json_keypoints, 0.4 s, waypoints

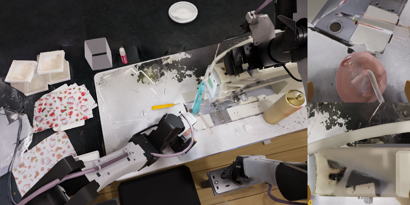R 278 -315 301, 47 0 -88, 1 -100 0, 94. L 203 -119 48, 33 -61 -72, -89 -46 -1, 88. Camera 5 -2 780, 41 -5 -91, -25 -97 -5
{"right": {"points": [221.7, -314.6, 406.9, 277.9, -257.7, 300.9, 278.8, -371.6, 301.4]}, "left": {"points": [164.0, -46.1, 134.7, 155.0, -144.4, 47.6, 251.0, -94.3, 48.5]}}

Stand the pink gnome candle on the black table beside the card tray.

{"right": {"points": [221.7, -314.7, 407.0, 278.1, -257.7, 301.1, 278.8, -371.7, 301.5]}, "left": {"points": [171.8, -60.1, 119.2, 160.9, -158.6, 32.2, 258.3, -108.7, 32.3]}}
